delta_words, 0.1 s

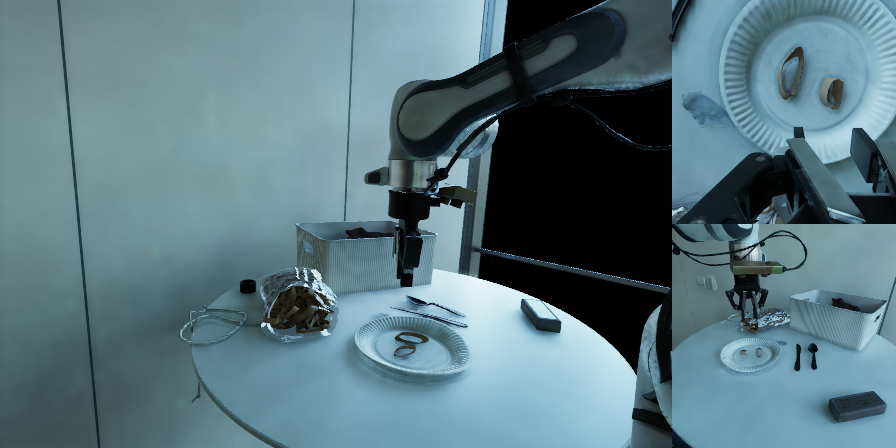R 138 196 612, 0 100 0, -2 0 -100, 39. Camera 343, 1 16 99, 100 -4 0

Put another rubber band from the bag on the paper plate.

done
